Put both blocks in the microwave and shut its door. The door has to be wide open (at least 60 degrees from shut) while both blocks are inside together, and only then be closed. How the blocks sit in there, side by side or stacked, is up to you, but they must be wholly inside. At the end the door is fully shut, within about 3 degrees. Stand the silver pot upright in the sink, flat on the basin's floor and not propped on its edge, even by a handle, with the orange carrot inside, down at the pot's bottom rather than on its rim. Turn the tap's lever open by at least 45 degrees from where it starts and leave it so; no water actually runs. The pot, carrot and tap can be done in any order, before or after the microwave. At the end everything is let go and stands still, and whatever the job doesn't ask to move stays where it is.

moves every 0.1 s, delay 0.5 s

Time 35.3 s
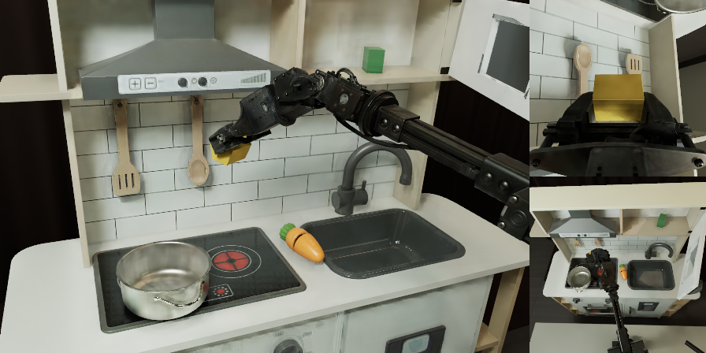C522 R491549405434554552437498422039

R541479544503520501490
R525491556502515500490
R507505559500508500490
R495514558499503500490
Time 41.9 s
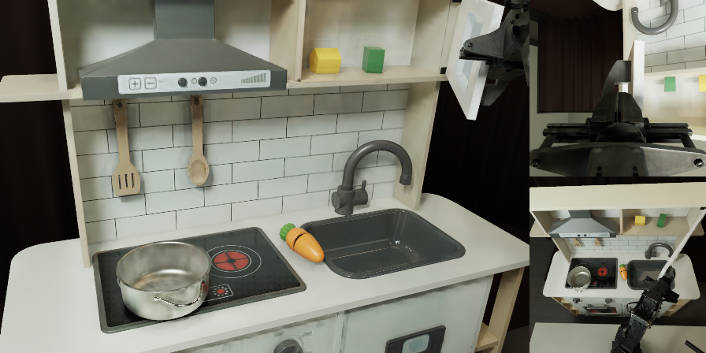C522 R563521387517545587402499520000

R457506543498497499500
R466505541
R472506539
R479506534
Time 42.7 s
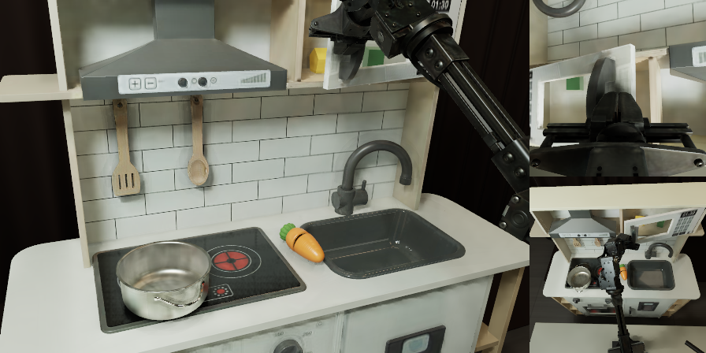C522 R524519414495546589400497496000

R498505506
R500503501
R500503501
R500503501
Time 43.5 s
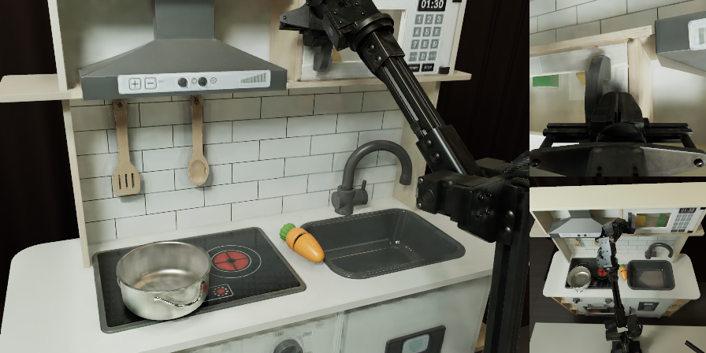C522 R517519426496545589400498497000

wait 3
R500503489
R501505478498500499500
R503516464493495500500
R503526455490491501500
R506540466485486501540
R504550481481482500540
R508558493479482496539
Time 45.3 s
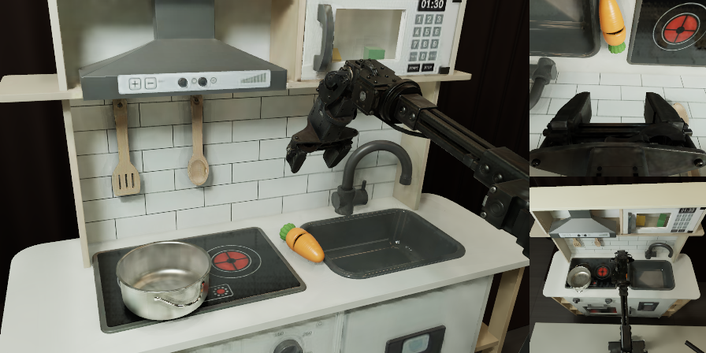C522 R518564412477586545411500454049

R499503500
hold
R500497499
R500497499
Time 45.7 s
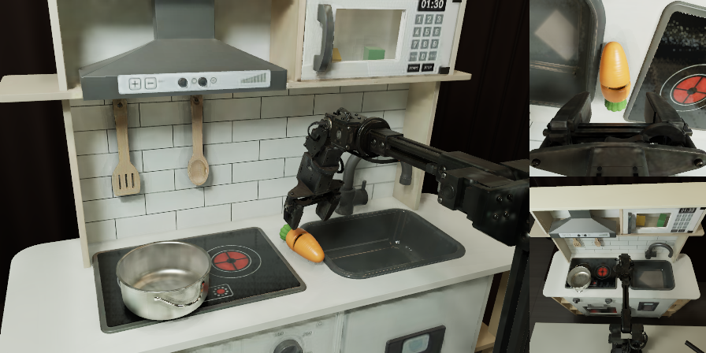C522 R518585414484596523417499444049

R500498500
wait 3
R498509502
R496519504
R495521504
R496523504
R497515502
R498508501
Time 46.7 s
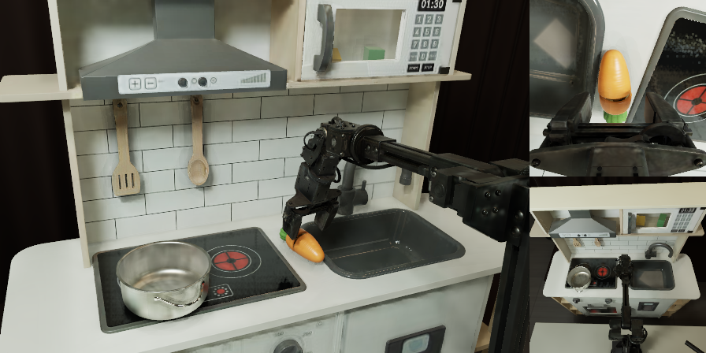C522 R518589414485597521417499444049

R499503501
R499502500
R498502500
hold
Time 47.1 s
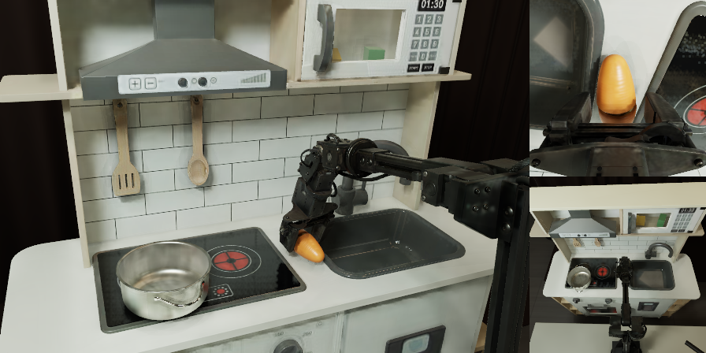C522 R518596416485597521417499445049

hold
R499501500500499500460
R500500500500500500460
R500499501500500500464
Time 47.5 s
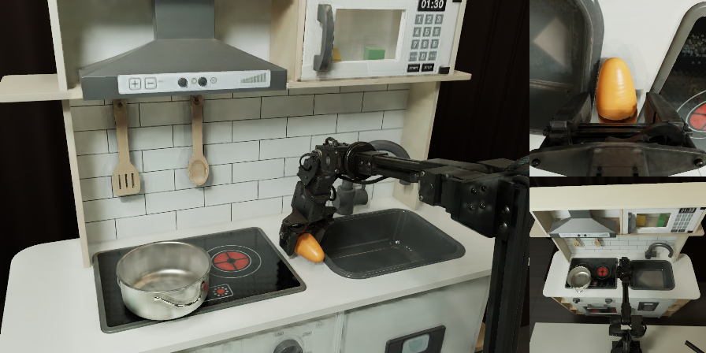C522 R518597416485597521417499445049

R500500500500500500464
R500500500500500500464
hold
hold
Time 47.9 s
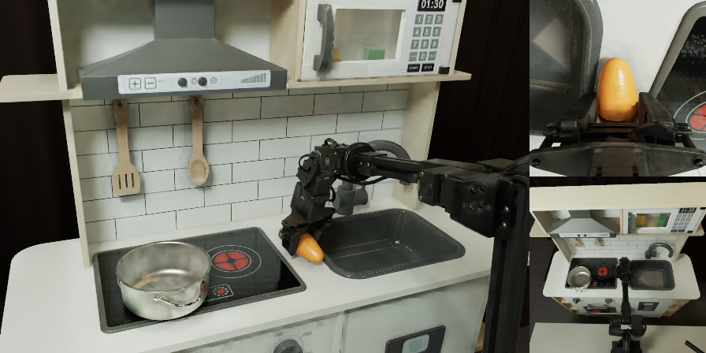C522 R517597416485597521417499445037

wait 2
R499490499
R498480499
R491464494500497500490
R485452491501494500490
R468459480502488501490
R454469470502483501490
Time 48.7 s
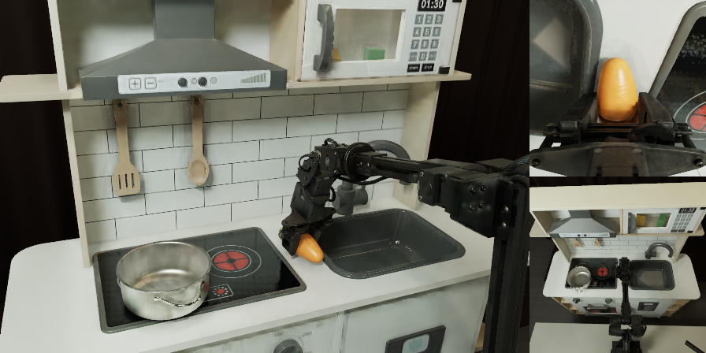C522 R517597416485597521417499444036

R446485463500480500490
R444494462501479501490
R444499461500480500490
R444499461500480500490
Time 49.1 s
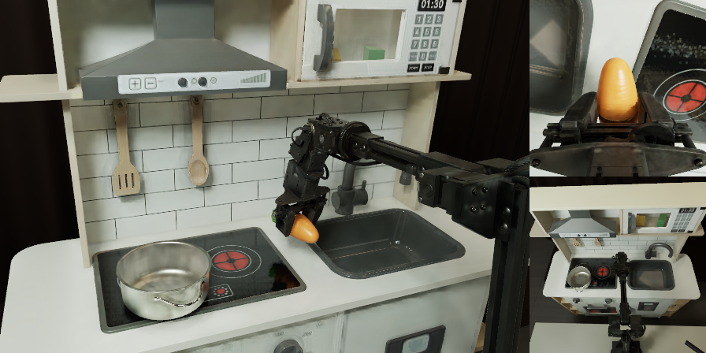C522 R513586413485597517421498439036

R448501463500482500490
R452503465500484499490
R464502474499488499490
R474501482499492500490
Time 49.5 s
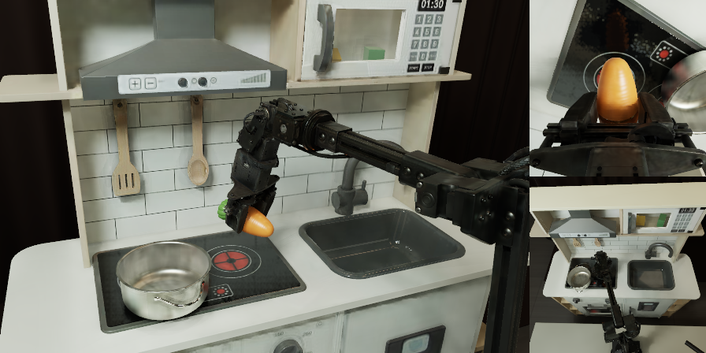C522 R493579400479597515439499421036

R488501491500496500490
R497500497
hold
hold
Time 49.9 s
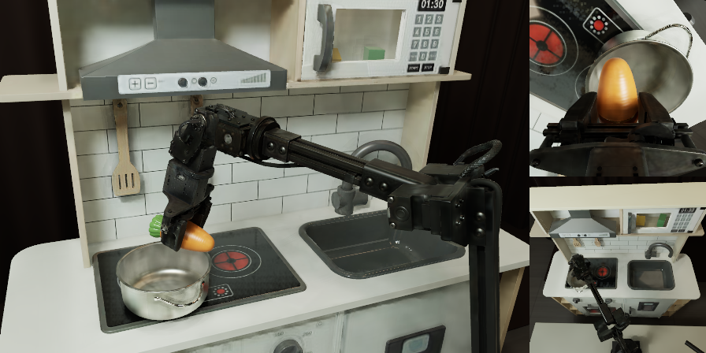C522 R474579387476597510459499409036

hold
hold
hold
R500508500
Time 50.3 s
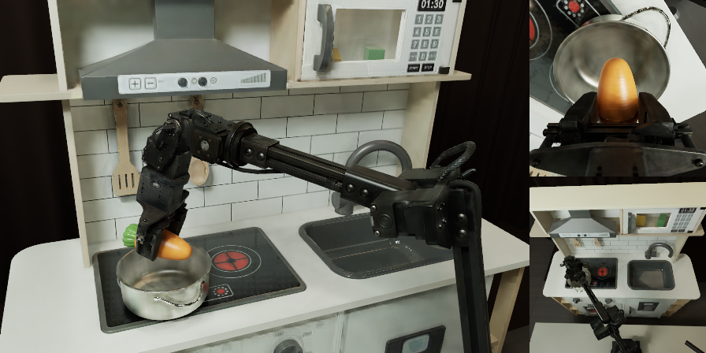C522 R469580383475597508465499406036

R500518500
R501527499
R501532499
R501527499
R500519500
R500511501
R500506500
R499504500500500499514
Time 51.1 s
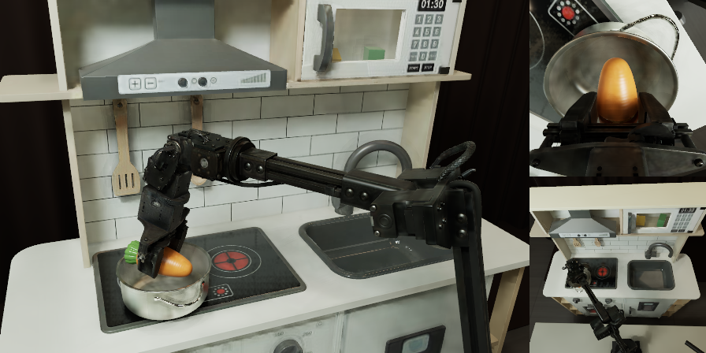C522 R469588383476597508464499407036

R499502500500500499510
R499502500500500500508
hold
hold
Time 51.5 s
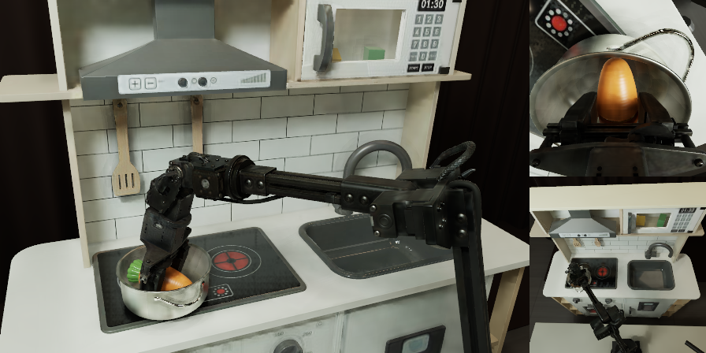C522 R469593383476597508464499407036

hold
hold
hold
hold
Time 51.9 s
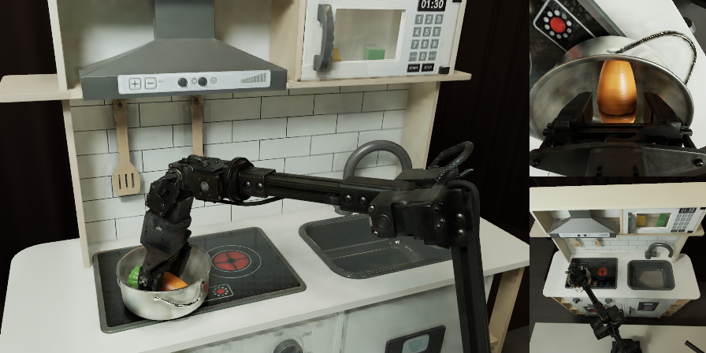C522 R469594383476597508464499407046

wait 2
R500490500
R501481500
R499471496500500499500
R498464492
R495477478499500496480
R492493464498500493480
R491501464498498494489
R492501472498497496500
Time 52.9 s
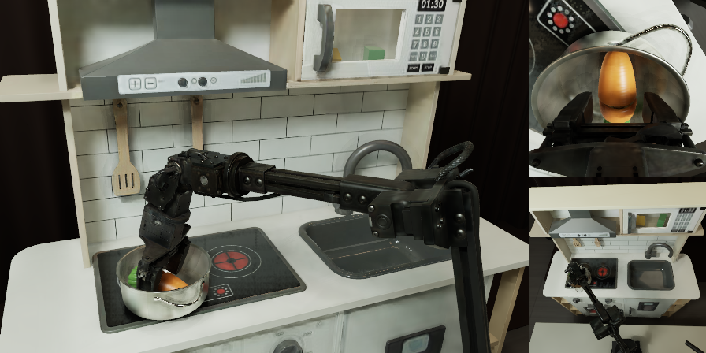C522 R469591383477597508464499407046

R497499485
R499499495
hold
hold
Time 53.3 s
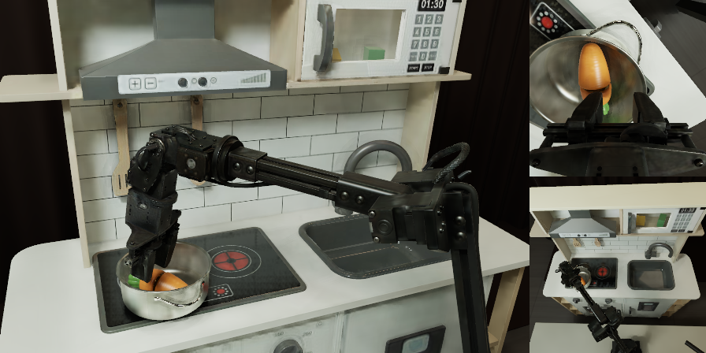C522 R467584375483598506463499407027

R500511501
R499520502
R498523502
R498523502
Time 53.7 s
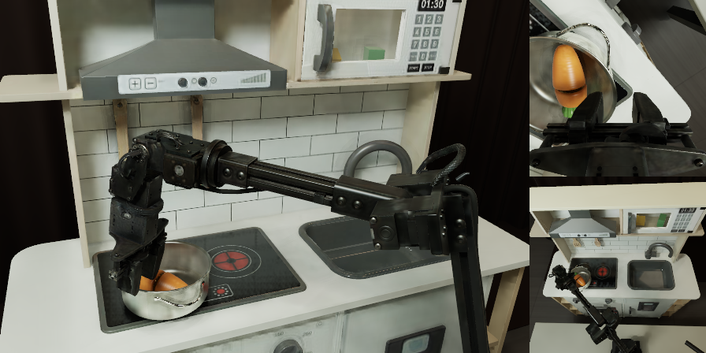C522 R466584370484599504465498406026

R500515502
R501509500
R500503501501501499473
R500501501501501500473
R500500500500500500487
R501502499499500500493
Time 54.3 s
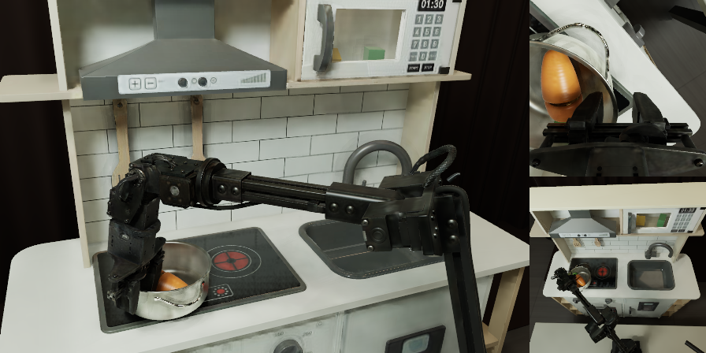C522 R465591370485599504465498407026

R500502499499500500493
R500501499499500500493
hold
hold
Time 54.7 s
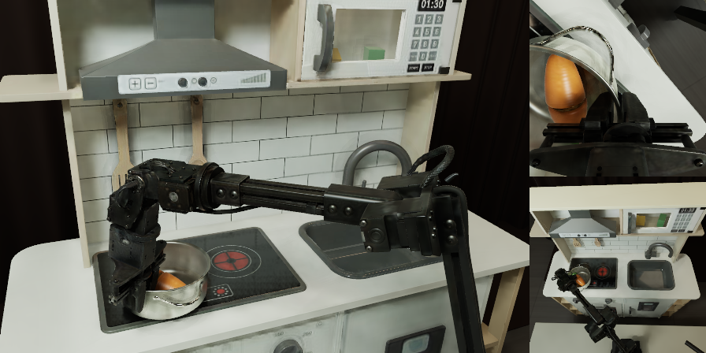C522 R465592371486599506464501407007

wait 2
R504490500
R508480502500501500493
R523477515501508500493
R537479527501515500493
R550482540501522501494
R555488548502525502494
R555490547503526502494
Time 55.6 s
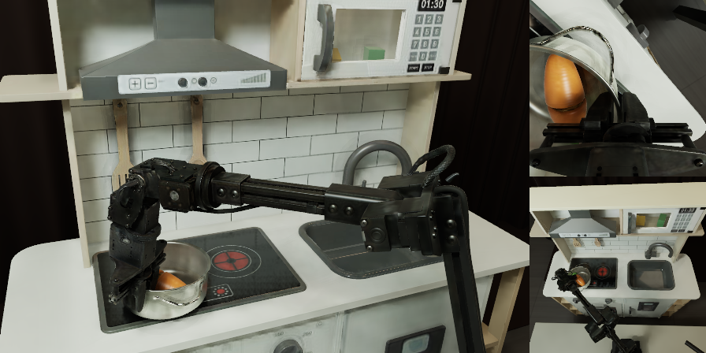C522 R465592371486599505464500407007

R556489547503527501494
R555490547503527501494
R556491547503528501494
R557493546503528501494
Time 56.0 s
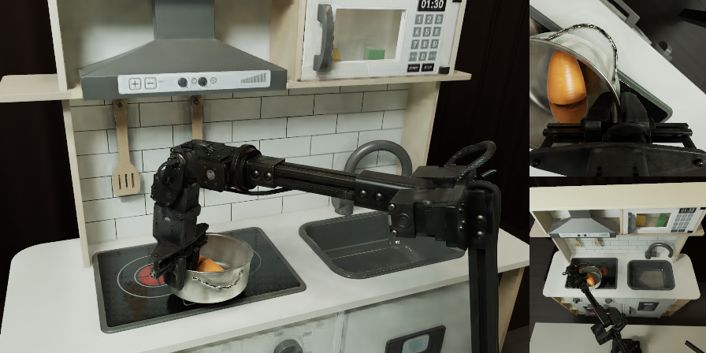C522 R479589380490599505447499415006

R558493546503528500494
R558494546503527500494
R557495545502526499494
R558495545502526499494
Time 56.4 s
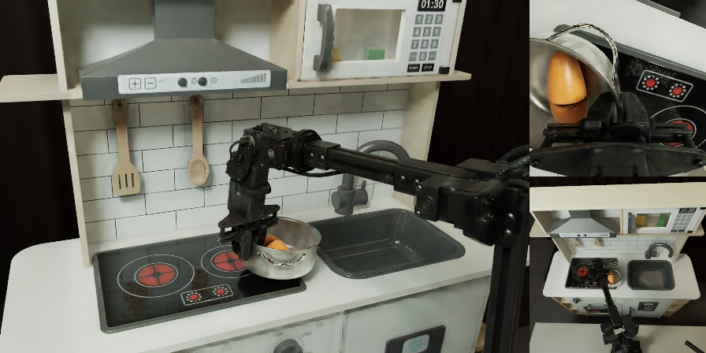C522 R499588396492599507421498439006

R558497545502524498494
R545510533501518498494
R532523522501512498494
R517529510501506498494
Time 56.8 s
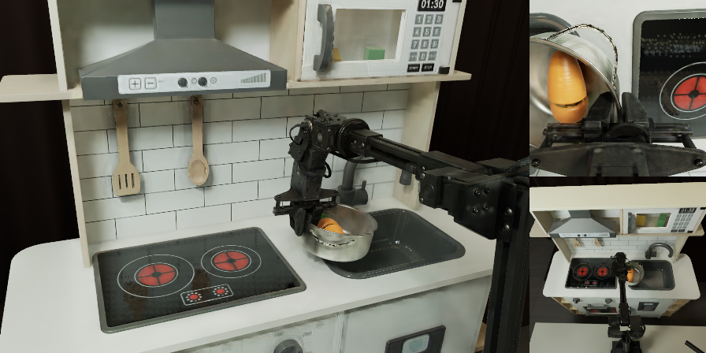C522 R519587413494599511405497470006

R507530504
R503528501
R503527501
R503523501
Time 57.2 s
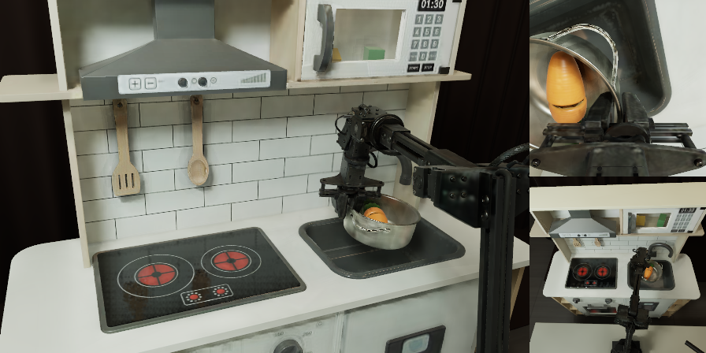C522 R537589427497599513400497498006

R503517502
R502510502
R502508500
R501506500499500500515
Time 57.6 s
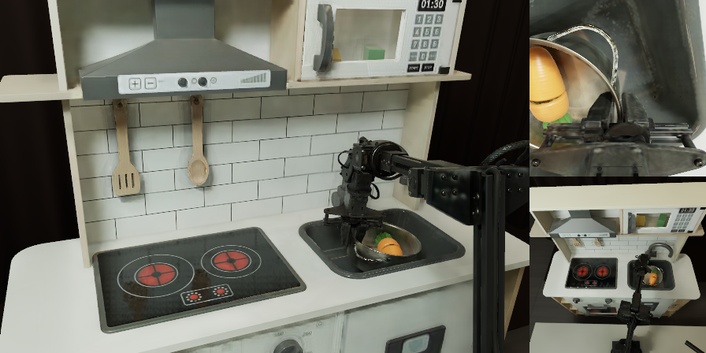C522 R539604429498599512400498502006

R502506500499500499515
R502505500499500499511
R502499502
R502497502
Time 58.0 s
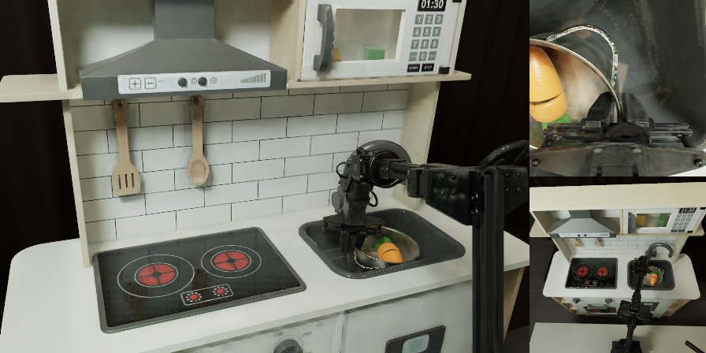C522 R539606430500599517400499501006

R502498501
R501499501
R500498501
hold
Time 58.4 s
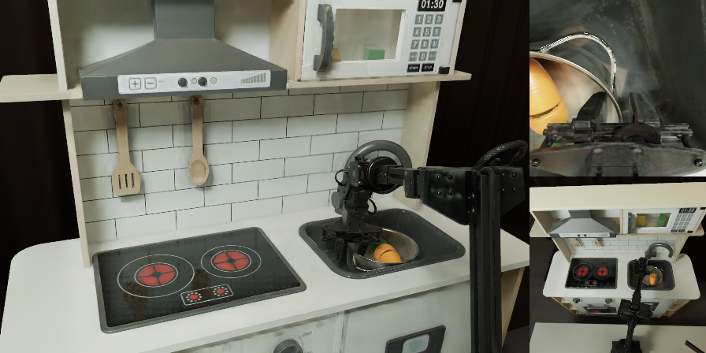C522 R539609429499599514400499501020

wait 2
R500489501503498500500
R500479501505497500500
R501462502511496500500
R501446504517493500500
R505452509524494501500
R508464514529496502500
R512479515529498502500
R513487516529499502500
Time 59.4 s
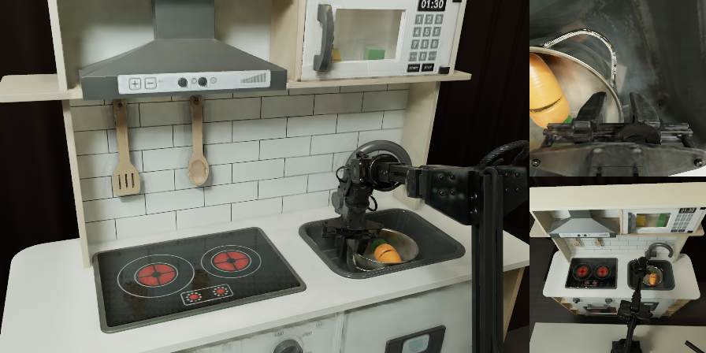C522 R539606429498598517400498500020

R513492518528501502500
R513494520528502502500
R512497522528502502500
R512500523527503502500
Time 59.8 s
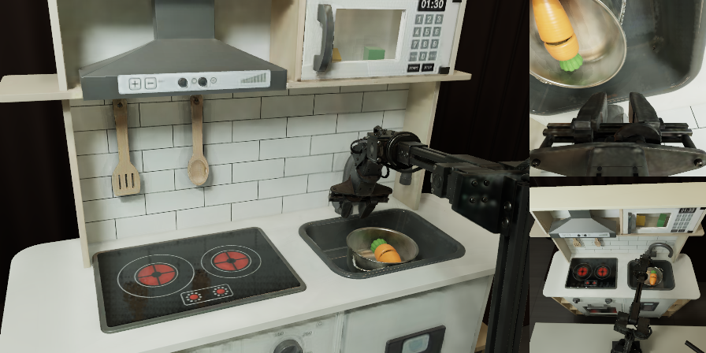C522 R541590435494586551400498492020

R509502527522503501500
R507510529515502500500
R503511526508501500500
R500508523
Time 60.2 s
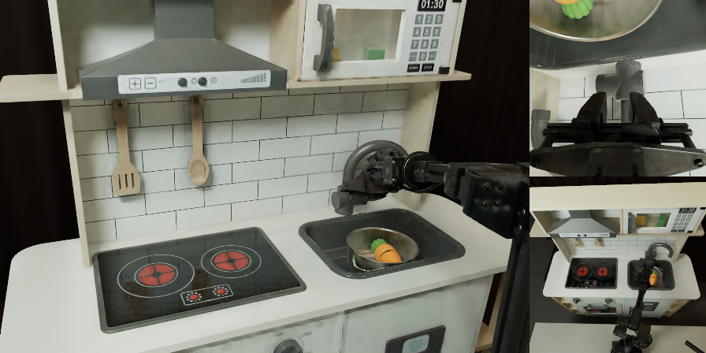C522 R545585444492555583400499492020

R499505513
R500505504
R499503501
hold
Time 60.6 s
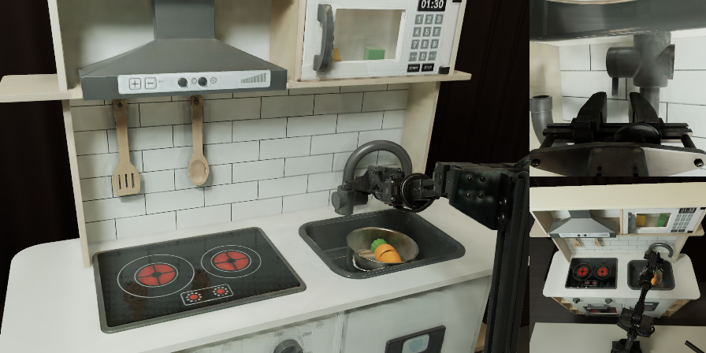C522 R549584454495527596400499495020

R499502500
R499502500
hold
hold
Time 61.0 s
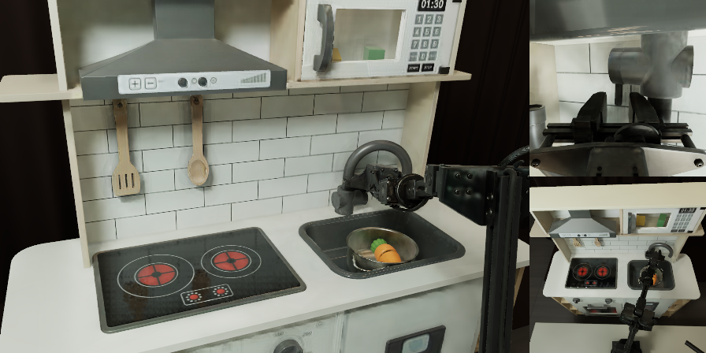C522 R549585459495525597400499495020

R499501500500500500495
R500500500501500500495
R500501500500500500495
R500501500499500500495
R500500500500500500495
R500499500501500500495
R500500500500500500495
R501500500500500500495
